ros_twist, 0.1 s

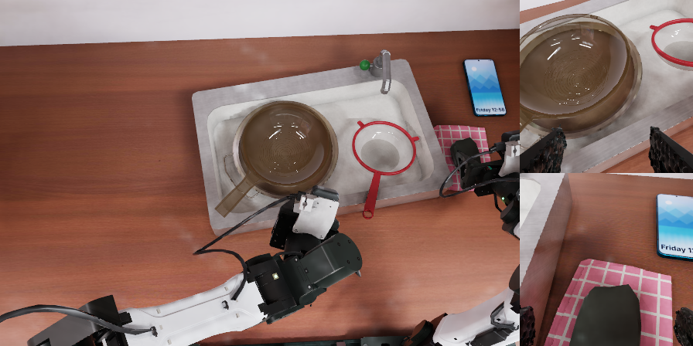R 384 -433 81, 89 14 -44, 16 -99 0, 83. L 256 -54 164, 84 -19 -50, -28 -95 -12, 49. Camera 19 34 909, 38 -1 -93, -4 -100 -1

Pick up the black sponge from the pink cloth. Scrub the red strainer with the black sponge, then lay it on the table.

right_twist: {linear: {x: 0.000, y: 0.000, z: 0.000}, angular: {x: 0.00, y: 0.00, z: 0.00}}
right_gripper: {position: 0.082}
left_twist: {linear: {x: 0.004, y: -0.092, z: -0.007}, angular: {x: 0.04, y: 0.17, z: -0.07}}
left_gripper: {position: 0.042}
